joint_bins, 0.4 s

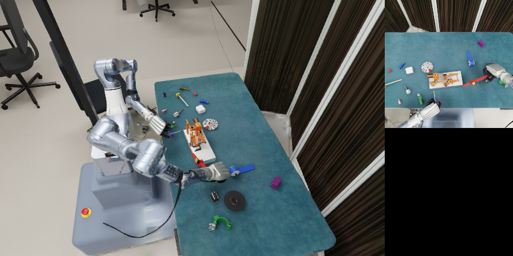R joints 51 -53 3 -90 -82 26 23, 418 -276 141, -35 50 -79, 92 36 -17, 15, tips -19 100 101, -39 115 130, -34 78 77, -48 82 64, -65 80 58. L joints -20 -93 1 -101 110 53 89, 253 87 79, 57 1 -82, 23 -96 15, 41, tips -5 95 120, 12 127 148, 13 82 71, 32 78 72, 49 80 66. Camera 225 -829 1142, 12 65 -75, 98 -19 -1

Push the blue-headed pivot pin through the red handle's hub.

114 107 131 129 183 151 75 0 128 128 128 128 128 128 128 128 128 128 128 128 128 128 128 119 108 119 129 119 113 143 0 128 128 128 128 128 128 128 128 128 128 128 128 128 128 128
